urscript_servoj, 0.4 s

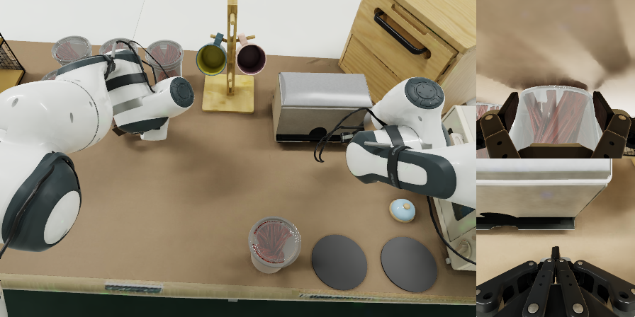R joints 24 -1 -18 -141 -4 156 8, 546 -320 69, 30 1 -95, 4 -100 0, 0. L joints -33 26 14 -112 53 132 62, 651 331 12, 33 60 -73, -88 48 -1, 83. Camera 2 6 857, 53 -1 -85, 3 -100 4
servoj([0.4193, -0.0258, -0.3200, -2.4542, -0.0614, 2.7203, 0.1365]) # right
rq_move(254) # right
servoj([-0.5697, 0.4501, 0.2385, -1.9552, 0.9247, 2.3107, 1.0873]) # left
rq_move(13) # left

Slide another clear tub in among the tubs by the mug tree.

rq_move(255) # right
servoj([-0.5637, 0.5033, 0.2498, -1.8929, 0.9427, 2.2990, 1.0982]) # left
rq_move(130) # left
